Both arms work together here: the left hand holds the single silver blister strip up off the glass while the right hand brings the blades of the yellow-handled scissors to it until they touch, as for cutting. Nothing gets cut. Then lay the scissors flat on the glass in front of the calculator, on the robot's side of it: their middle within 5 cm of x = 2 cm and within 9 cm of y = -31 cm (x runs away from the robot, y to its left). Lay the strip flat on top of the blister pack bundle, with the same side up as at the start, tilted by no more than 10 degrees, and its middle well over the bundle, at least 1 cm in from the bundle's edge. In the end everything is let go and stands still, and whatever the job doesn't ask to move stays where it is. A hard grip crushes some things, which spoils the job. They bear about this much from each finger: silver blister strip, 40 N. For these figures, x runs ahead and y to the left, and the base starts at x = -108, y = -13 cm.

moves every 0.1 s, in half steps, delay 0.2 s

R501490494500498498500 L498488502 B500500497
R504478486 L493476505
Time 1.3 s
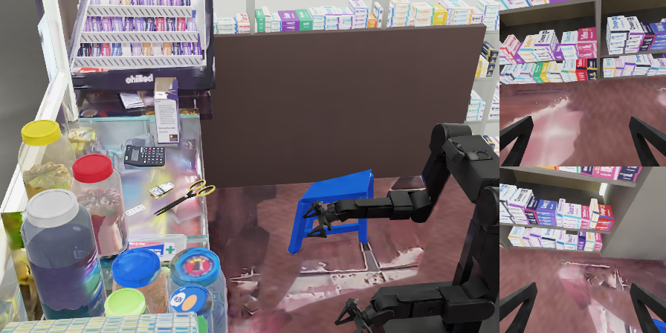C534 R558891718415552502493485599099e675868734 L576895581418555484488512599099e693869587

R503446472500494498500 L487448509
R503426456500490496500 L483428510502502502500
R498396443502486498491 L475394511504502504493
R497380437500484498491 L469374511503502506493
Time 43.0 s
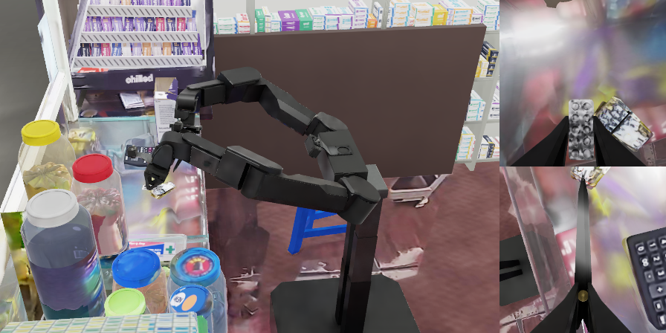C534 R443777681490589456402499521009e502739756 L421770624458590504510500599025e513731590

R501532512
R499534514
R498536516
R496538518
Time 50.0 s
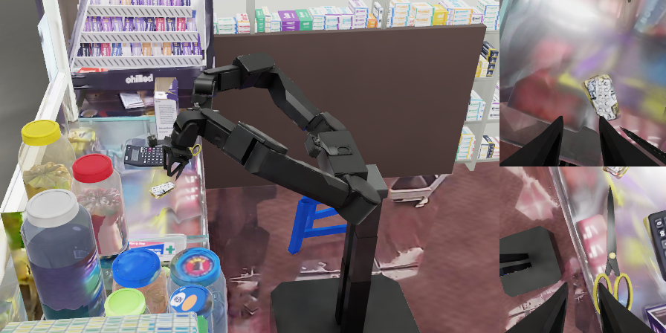C534 R458765688491590457402500521031e515729765 L436761630460590484460498592037e517721601

L503498492
L503498492
L503498494
L503498494
L501498494
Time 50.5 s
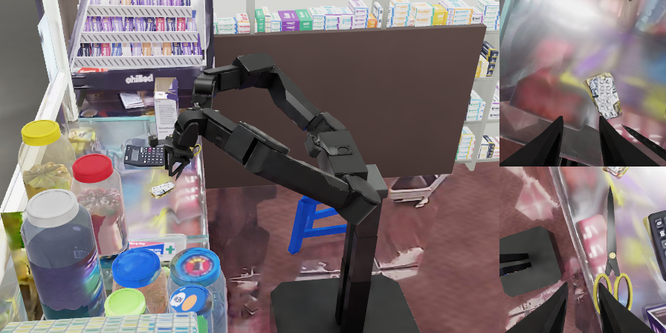C534 R458765688491590457402500521031e515729764 L437761630460590484460499592037e518720600

L500500496
hold
hold
hold
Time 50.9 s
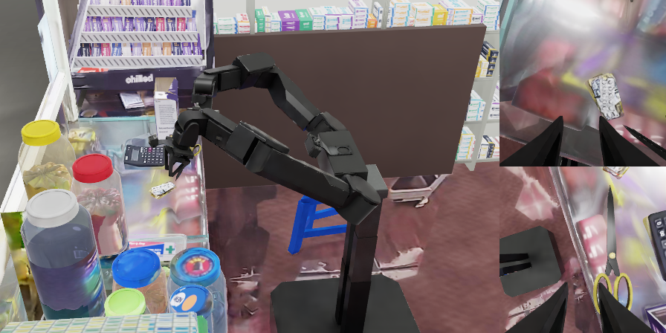C534 R458765688491590457402500521031e515729765 L437761629460590483460499592037e518720600

hold
hold
hold
hold
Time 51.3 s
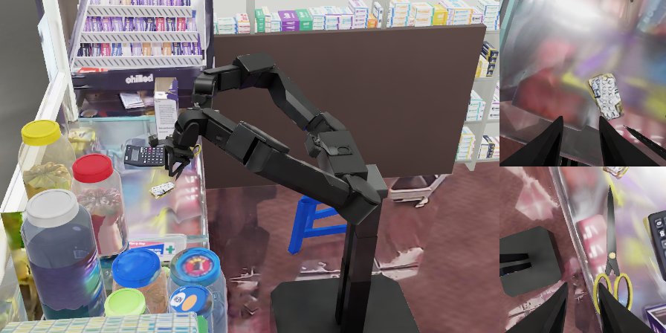C534 R458765688491590457402500521031e515729765 L437761629460590483460499592037e518720600

hold
hold
hold
hold
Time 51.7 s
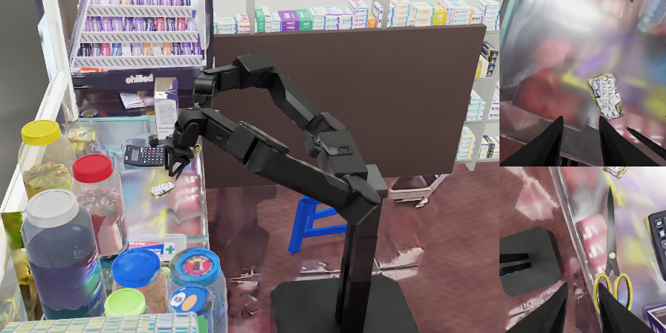C534 R458765688491590457402500521031e515729765 L437761629460590483460499592037e518720600

hold
hold
hold
hold
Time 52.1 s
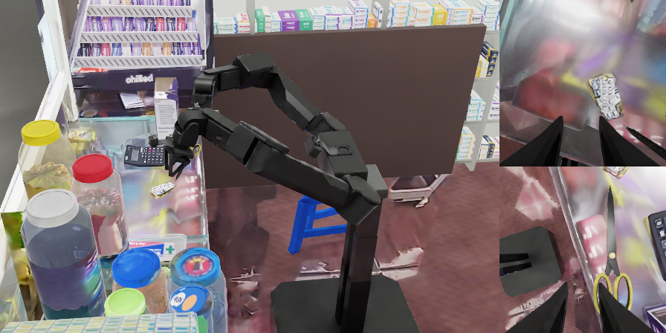C534 R458765688491590457402500521031e515729764 L437761629460590483460499592037e518720600

done
